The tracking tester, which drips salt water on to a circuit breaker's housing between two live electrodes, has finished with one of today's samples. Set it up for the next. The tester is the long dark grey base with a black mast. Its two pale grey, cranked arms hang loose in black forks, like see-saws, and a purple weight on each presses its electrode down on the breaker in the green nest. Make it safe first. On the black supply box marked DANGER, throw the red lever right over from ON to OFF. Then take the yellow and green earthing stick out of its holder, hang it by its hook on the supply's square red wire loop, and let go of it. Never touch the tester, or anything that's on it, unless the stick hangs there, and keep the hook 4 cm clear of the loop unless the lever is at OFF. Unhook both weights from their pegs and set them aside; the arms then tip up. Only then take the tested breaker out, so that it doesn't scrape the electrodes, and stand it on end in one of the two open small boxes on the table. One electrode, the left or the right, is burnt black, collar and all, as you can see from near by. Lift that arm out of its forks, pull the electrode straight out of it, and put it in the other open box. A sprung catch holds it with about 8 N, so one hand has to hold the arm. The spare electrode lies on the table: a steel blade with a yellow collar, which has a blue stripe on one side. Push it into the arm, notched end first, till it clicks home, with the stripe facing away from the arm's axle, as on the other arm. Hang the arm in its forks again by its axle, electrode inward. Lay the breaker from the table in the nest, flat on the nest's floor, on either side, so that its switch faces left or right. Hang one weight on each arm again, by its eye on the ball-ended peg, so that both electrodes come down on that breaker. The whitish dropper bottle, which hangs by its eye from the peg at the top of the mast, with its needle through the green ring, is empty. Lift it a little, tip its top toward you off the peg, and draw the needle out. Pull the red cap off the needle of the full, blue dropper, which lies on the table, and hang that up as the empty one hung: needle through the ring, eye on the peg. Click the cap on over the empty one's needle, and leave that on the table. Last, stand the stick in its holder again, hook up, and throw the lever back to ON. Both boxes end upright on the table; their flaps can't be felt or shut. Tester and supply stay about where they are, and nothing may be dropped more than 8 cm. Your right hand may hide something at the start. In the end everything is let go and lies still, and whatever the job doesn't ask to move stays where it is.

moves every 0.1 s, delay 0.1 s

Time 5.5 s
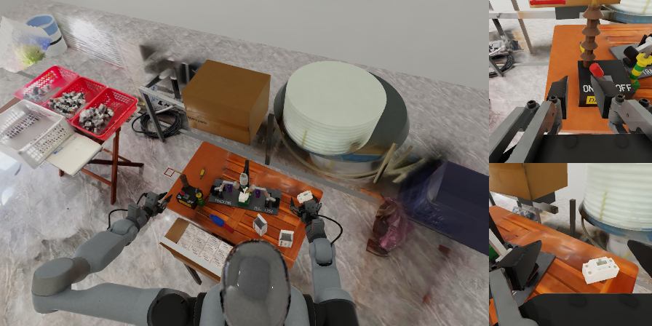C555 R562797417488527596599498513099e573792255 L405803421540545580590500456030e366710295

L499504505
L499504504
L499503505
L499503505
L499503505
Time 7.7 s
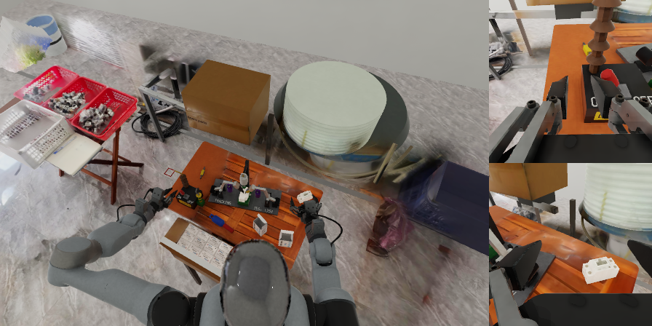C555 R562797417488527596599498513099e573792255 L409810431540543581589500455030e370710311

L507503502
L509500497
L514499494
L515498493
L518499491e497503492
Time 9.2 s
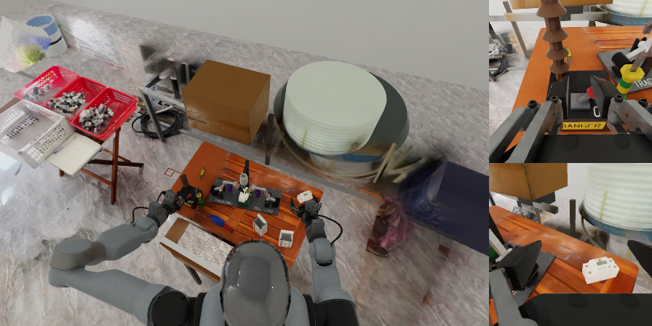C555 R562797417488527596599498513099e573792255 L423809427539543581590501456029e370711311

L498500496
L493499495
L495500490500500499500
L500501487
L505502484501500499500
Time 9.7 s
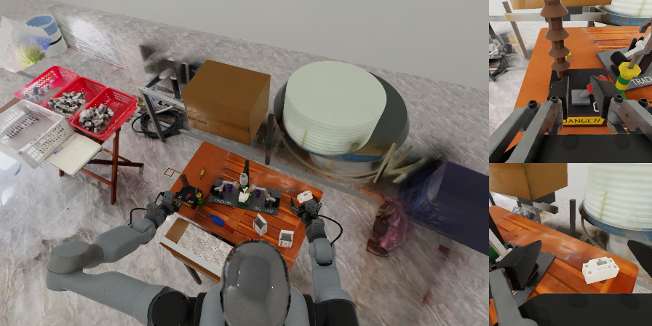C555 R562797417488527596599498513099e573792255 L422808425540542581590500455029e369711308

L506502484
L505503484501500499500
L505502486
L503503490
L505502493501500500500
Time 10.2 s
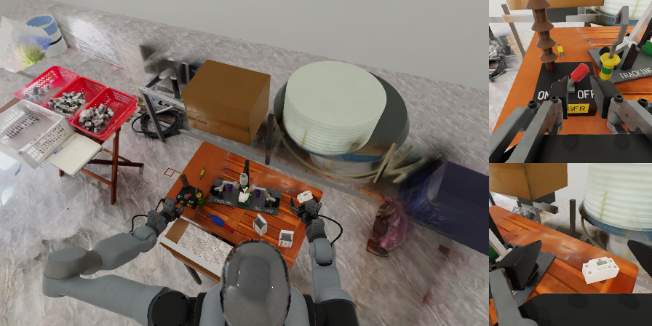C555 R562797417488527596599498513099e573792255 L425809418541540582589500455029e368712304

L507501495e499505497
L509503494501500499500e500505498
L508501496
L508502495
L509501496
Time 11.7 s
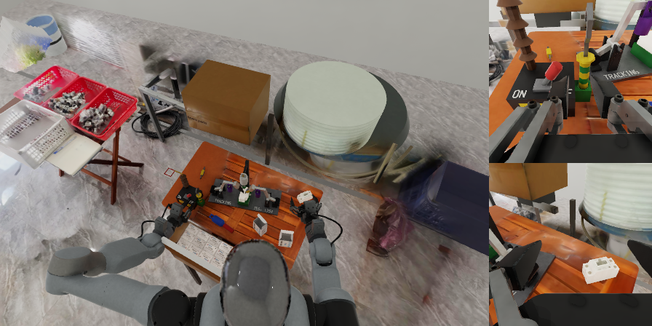C555 R562797417488527596599498513099e573792255 L433810414542536584590500456029e368714306

L505502497
L506502497
L503500498
L502500498
hold
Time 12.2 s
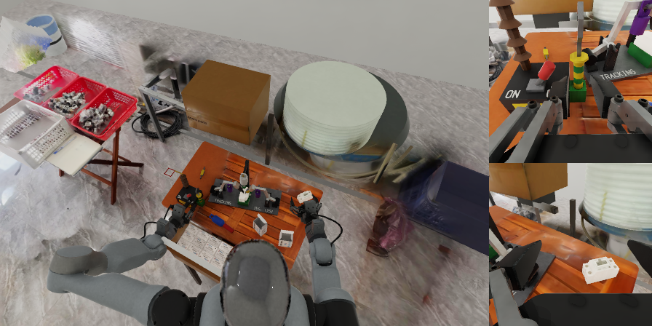C555 R562797417488527596599498513099e573792255 L435810413542535584590500456029e369715308

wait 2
L502503504
L504504508
L505505511
L503504511
L501503507
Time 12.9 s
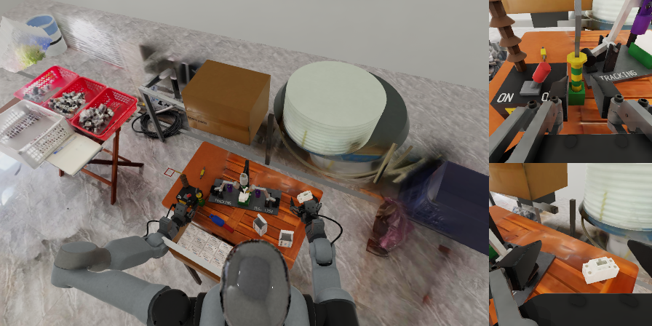C555 R562797417488527596599498513099e573792255 L437812416542535584589500455029e370715311

L501502506
L501502507
L503502508
L502502507
L502503506
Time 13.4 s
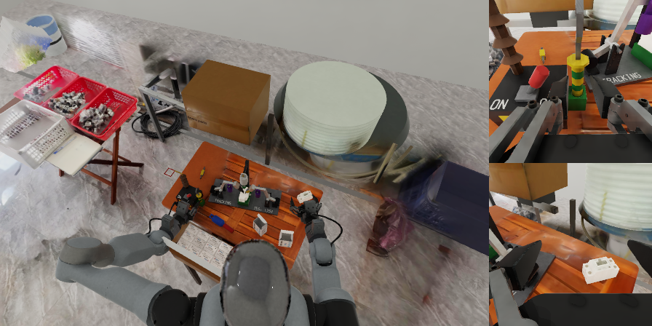C555 R562797417488527596599498513099e573792255 L438813419542535584589500455029e372716315

L501502506
L501502506
L500501505
L500501504
L500501505
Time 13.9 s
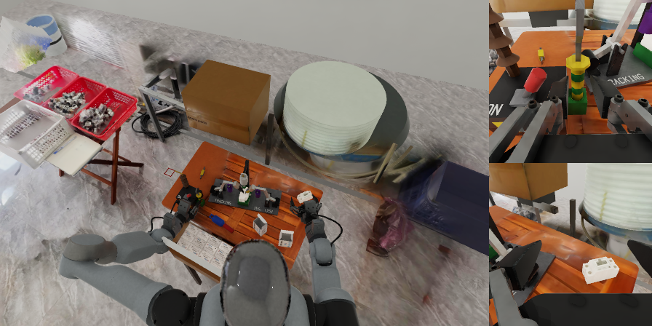C555 R562797417488527596599498513099e573792255 L439814421542535584589500455029e373717318

L501501505
L502501506
L502502505
L501501505
L500501505
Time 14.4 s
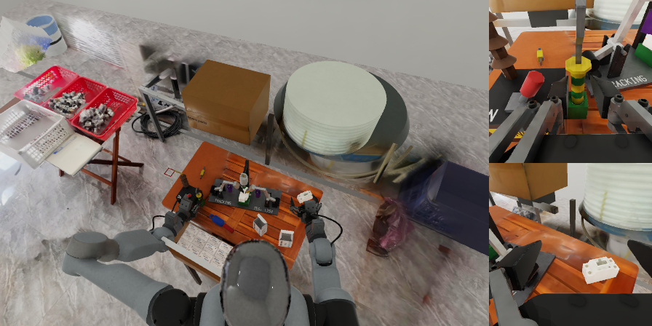C555 R562797417488527596599498513099e573792255 L440815423542535584589500455029e374718320

L501501505
L501501504
L500501502
hold
L500500501500500499471
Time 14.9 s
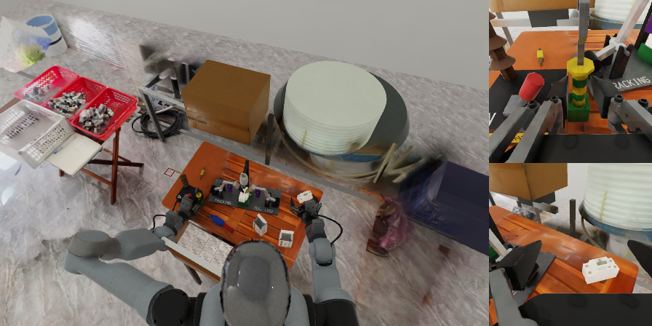C555 R562797417488527596599498513099e573792255 L441816424542535584590500455029e375718321

L500499501500500499471
L500499501500500500481
L500499501500500500485
L500500501500500500485
L500500501500500500485
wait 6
L499480499
L499460498
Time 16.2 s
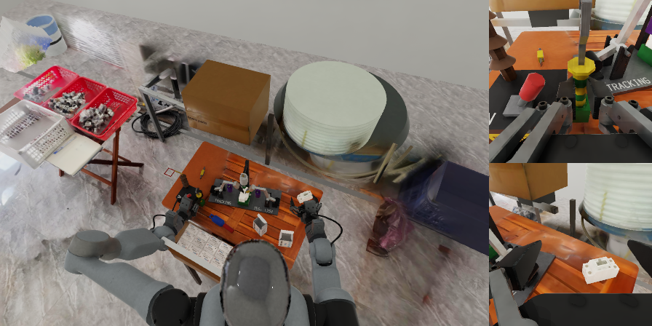C555 R562797417488527596599498513099e573792255 L441815424542536584590500456016e374718320

L498466494
L496485489
L495497484
L493496486
L495495487
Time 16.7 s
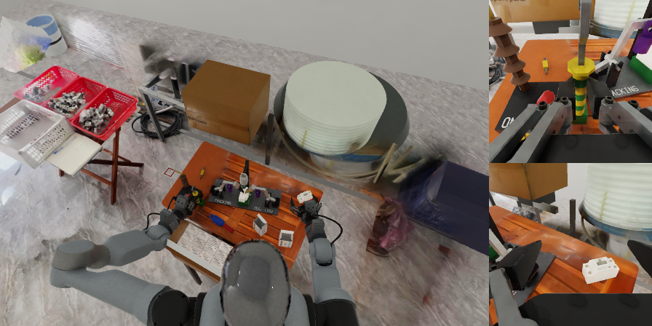C555 R562797417488527596599498513099e573792255 L438805420542535584590500456016e370713310

L495495486
L494495486
L495495488
L492497494
L489497498
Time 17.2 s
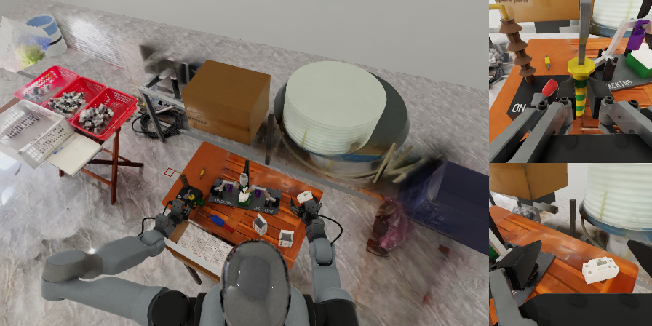C555 R562797417488527596599498513099e573792255 L435803414542535584590500455016e367713302

L484498501
L482499502
L482499502
L482499501
L482498501
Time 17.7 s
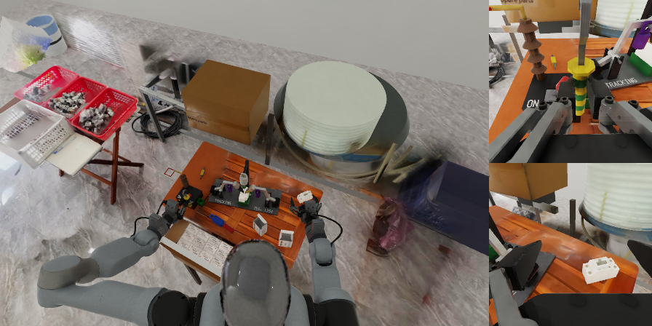C555 R562797417488527596599498513099e573792255 L429802414542535584589499455016e366712298

L488499501
L489499504
L488499506
L484499508
L484499508
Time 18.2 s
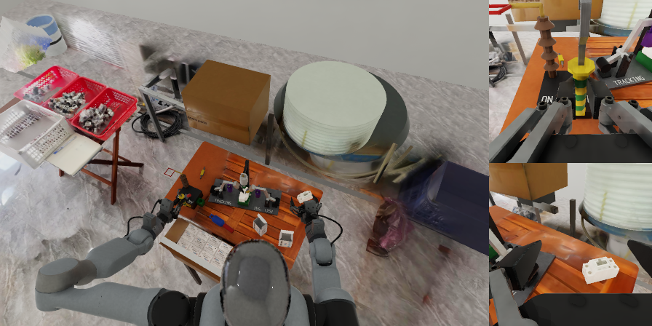C555 R562797417488527596599498513099e573792255 L422802415542535583589499455016e366712296

L485499508
L486498508
L486498508
L486498508
L486498508
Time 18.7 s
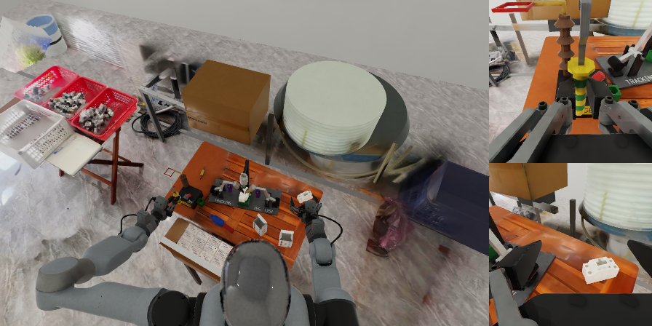C555 R562797417488527596599498513099e573792255 L416803418542536583590499455016e366712296

L486499508
L486499508
L485499507
L485499507
L485500507
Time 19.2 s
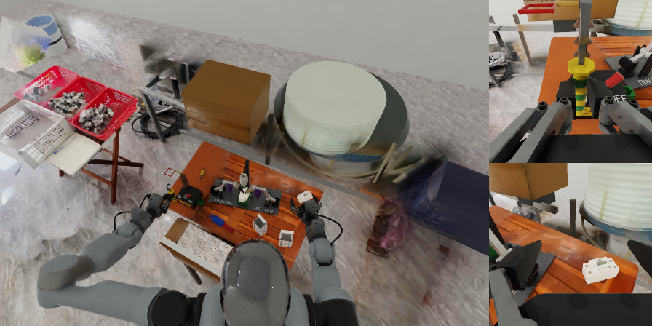C555 R562797417488527596599498513099e573792255 L410802422542535584589499455016e366712298

L486500507
L486500507
L491500510
L495500514
L498500515
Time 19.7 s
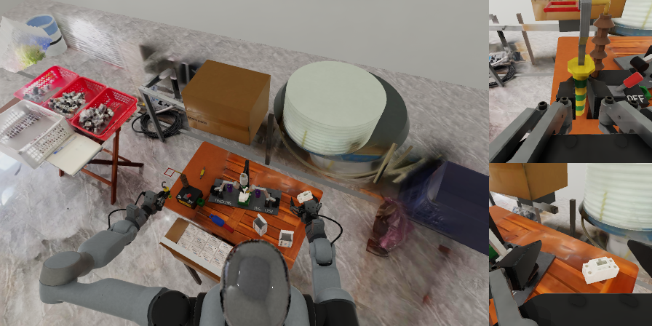C555 R562797417488527596599498513099e573792255 L404803426542535584590499456016e367712301

L497500515e503504510
L497500514
L497501513
L497501511
L499501509
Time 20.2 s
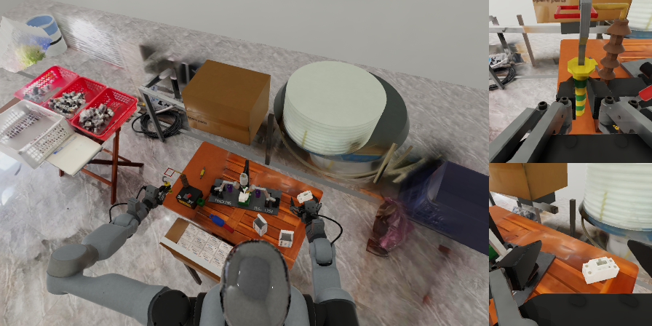C555 R562797417488527596599498513099e573792255 L403803433542535584590499455016e368714307

L501500508
L503500508
L502500507
L502501506
L501501505
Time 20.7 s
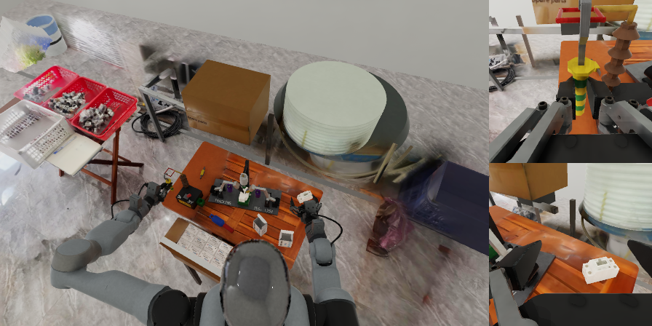C555 R562797417488527596599498513099e573792255 L404803437542535584589499455016e370714311

L501500505
L500500504
L499502503
L499504501
L499505500
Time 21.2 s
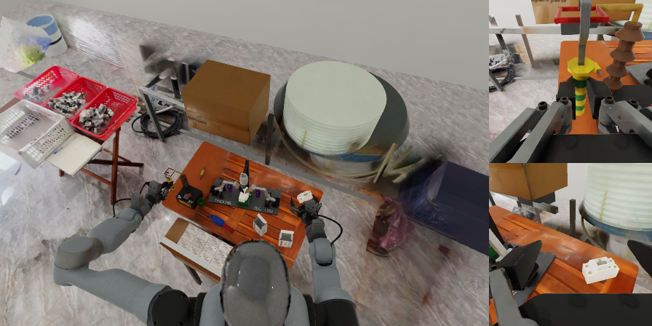C555 R562797417488527596599498513099e573792255 L405804439542535584589499455016e370714313

L499504501
L498504501
L499504501
L500505501
L500505501
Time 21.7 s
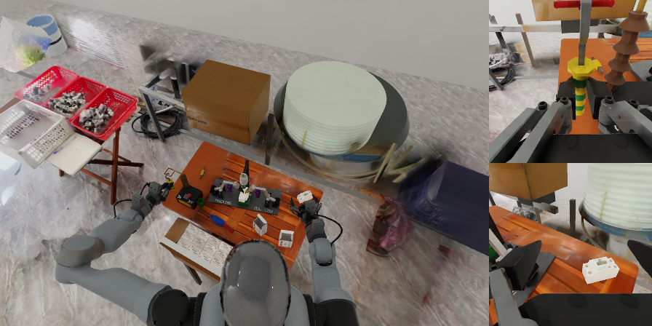C555 R562797417488527596599498513099e573792255 L405806439542535584590499455016e371715314

L499504500
L499502500
Le502497504
Le502497504
hold
